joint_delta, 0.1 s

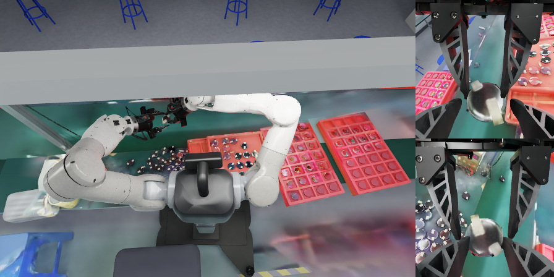R joints 37 -67 -18 -100 75 24 35, 365 150 405, 7 66 -75, 89 29 34, 37. L joints 83 66 -66 -128 -96 -34 -35, 358 176 402, 44 -70 -56, -89 -29 -34, 57. Camera -195 0 1253, 46 -3 -89, -6 -100 0

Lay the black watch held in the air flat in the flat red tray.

R497502498506496498504463 L500500500500500501500501
